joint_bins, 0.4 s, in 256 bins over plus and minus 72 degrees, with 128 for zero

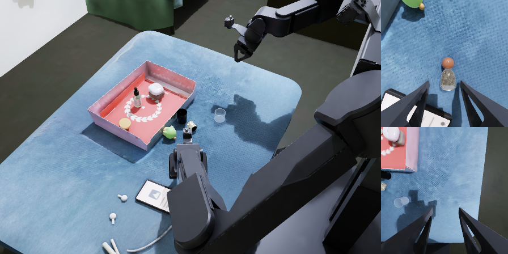R joints -47 53 68 -118 -64 -61 68, 404 -261 148, 35 1 -94, 0 -100 -1, 51. L joints 47 -49 -84 97 55 -7 -48, 373 187 23, 17 -30 -94, -87 -49 0, 62. Camera 75 741 928, 31 -59 -74, -88 -47 0

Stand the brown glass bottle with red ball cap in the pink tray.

128 128 128 128 128 128 128 128 139 141 124 127 132 131 95 160
